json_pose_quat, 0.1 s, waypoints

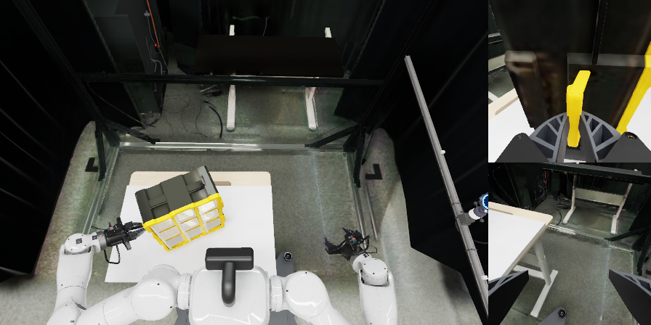R 261 -425 220, 77 28 -57, 35 -94 2, 89. L 284 392 208, 47 -78 -42, -86 -52 1, 15. Camera -91 -32 1409, 51 0 -86, 1 -100 1
{"right": {"position": [0.261, -0.425, 0.220], "rotation": [0.073, -0.871, -0.164, -0.457], "gripper": 0.089}, "left": {"position": [0.284, 0.392, 0.208], "rotation": [0.270, 0.734, -0.410, 0.468], "gripper": 0.015}}

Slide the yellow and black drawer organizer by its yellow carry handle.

{"left": {"position": [0.352, 0.413, 0.210], "rotation": [0.262, 0.739, -0.421, 0.456], "gripper": 0.000}}
